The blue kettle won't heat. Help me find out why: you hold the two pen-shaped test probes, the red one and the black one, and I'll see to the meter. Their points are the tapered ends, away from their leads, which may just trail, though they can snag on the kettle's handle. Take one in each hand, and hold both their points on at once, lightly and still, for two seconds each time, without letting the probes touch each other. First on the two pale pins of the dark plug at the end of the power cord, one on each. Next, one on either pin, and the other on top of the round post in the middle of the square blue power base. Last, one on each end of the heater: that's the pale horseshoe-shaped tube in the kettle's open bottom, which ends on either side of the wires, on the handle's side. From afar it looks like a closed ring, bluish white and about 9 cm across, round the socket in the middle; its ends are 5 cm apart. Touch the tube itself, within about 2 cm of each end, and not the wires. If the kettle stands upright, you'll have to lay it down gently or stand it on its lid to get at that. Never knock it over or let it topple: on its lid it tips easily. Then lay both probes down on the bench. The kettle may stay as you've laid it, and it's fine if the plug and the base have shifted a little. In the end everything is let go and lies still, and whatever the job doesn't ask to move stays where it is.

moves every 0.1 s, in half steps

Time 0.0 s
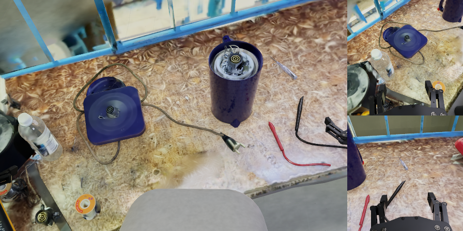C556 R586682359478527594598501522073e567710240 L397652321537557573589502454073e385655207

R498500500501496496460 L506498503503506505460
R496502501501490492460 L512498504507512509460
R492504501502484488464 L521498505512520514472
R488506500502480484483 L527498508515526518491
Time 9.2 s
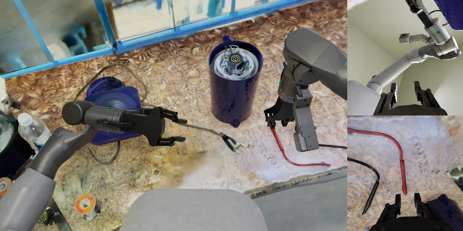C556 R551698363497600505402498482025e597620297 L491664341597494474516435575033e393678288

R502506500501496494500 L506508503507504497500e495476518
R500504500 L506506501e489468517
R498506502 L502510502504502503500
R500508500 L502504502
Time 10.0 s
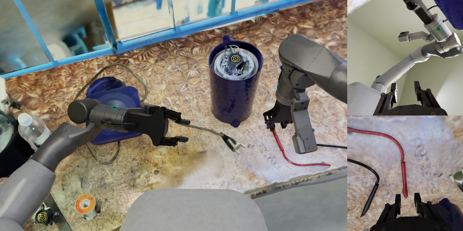C556 R551701363499600505402500480025e596618298 L493666341595494471517431570033e392672292

R502506500 L502504502
R500506500 L502504502502502500500
R498506500 L502504500502502500500e498480512
R498508500 L504504501504502499500e496476514
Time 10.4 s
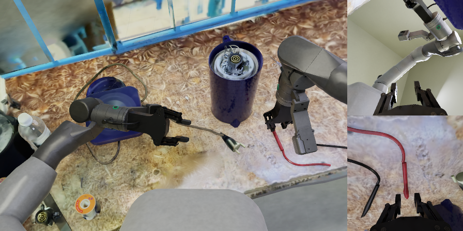C556 R551702363499600505402501480025e596618298 L493666341595493470517429569033e393671293

R498506500 L502506502
R498504500
hold
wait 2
R500510502
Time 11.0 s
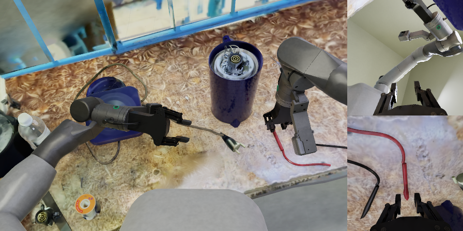C556 R551703363500600505402501480025e596619298 L493667342595494469518428568033e392669294

R502520502
R502530500
R502530500498500502500
R502528500
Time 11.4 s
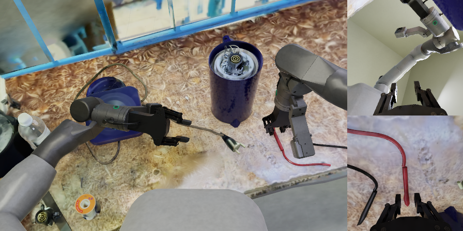C556 R551708364499600505402500480025e596622299 L493667342595494469518428568033e392669294

R504516501
R502514498
R500512500e495496503
R500514500e493494503
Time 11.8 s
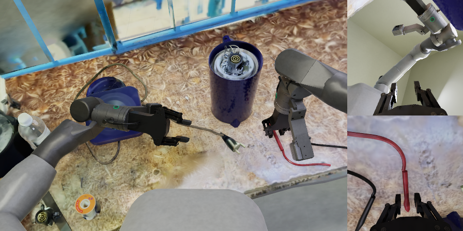C556 R551711363498600504402499480025e596623299 L493667342595494469518428568033e392669294

R504510501
R504510503
R502512500
R500510500500500500486
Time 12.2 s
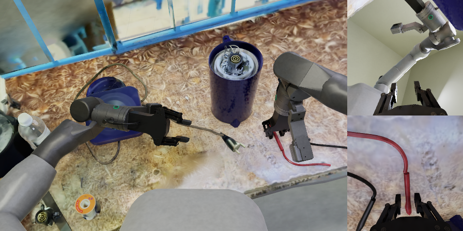C556 R552713364499600505402500480022e595623300 L493667342595494469518428568033e392669294

R500504500500500500486
R500502500500500500489e494488501
R500504500e491486503
R502504500500500498488
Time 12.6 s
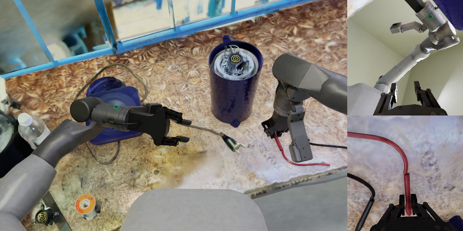C556 R551714364499600505402500480012e594622300 L493667342595494469518428568033e392669294

R502502498500500498489
R502502498500500500489
R502502498
R502502498
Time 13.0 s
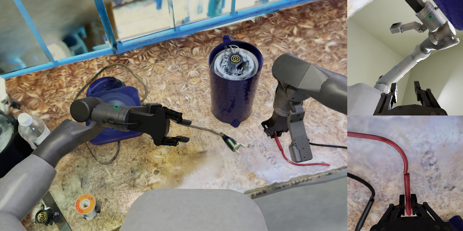C556 R551714364499600505402500480011e594621300 L493667342595494469518428568033e392669294

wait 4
R502490498
R502478498
R494456499500502502490
R488436500499506506490
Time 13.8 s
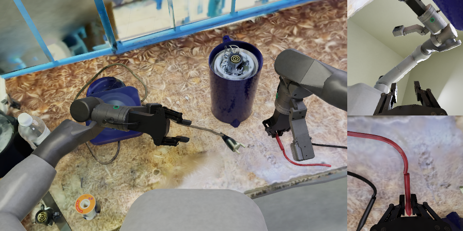C556 R551709362497600503402498481011e595619299 L493667342595494469518428568033e392669294

R473444494498514516490
R461458490496522524490
R460468484494524527490
R460468484492524527490
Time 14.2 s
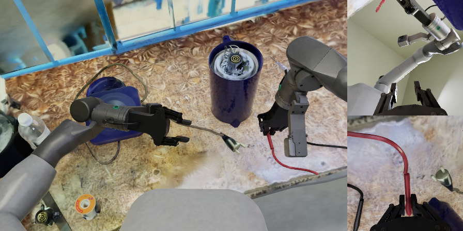C556 R543702359480598500402480497011e597615296 L493667342595494469518428568033e392669294

R460468484490524529490
R460466486488522528490
R460466486488522528490
R460466486488522527490
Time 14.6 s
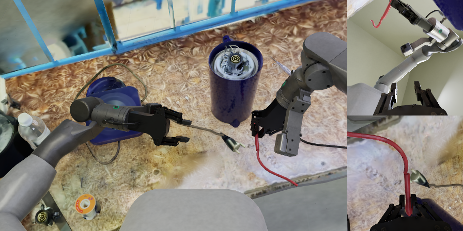C556 R535697355462593495408463513011e599615293 L493667342595494469518428568033e392669294

R460466486486522526490
R459466488486520526490
R459468488486520526490e520516489
R457466488484522528490e522520487
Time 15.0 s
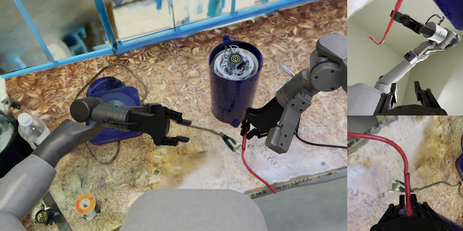C556 R526690352442581493422448534011e603616291 L493667342595494469518428568033e392669294

R456466485483520530490
R457466488484520528490
R457466488482520528490
R457464488480518527490
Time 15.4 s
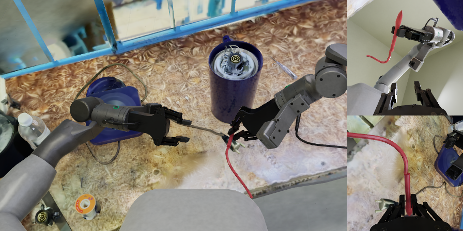C556 R517684348426567492440440552011e606619289 L493667342595494469518428568033e392669294

R457464488480518525490
R457464490480518525490
R457464488480518527490
R459464488478518527490e516524490
